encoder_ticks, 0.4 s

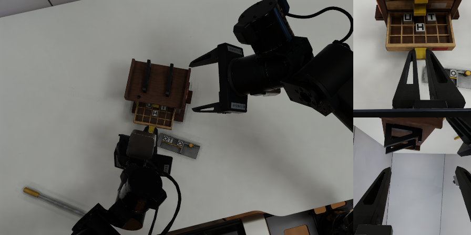R joints 28 110 -109 52 30 138, 330 -60 207, 20 69 -70, -98 20 -8, 76. L joints -56 101 -38 -33 28 -15, 292 41 82, 79 -36 -49, -42 -91 0, 14. Camera 160 20 839, 19 -5 -98, -24 -97 0
2371,3296,808,2636,2393,3613,76,1410,3198,1618,1673,2369,1875,14

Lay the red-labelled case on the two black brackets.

2371,3296,808,2636,2393,3613,76,1394,3177,1638,1681,2383,1864,10
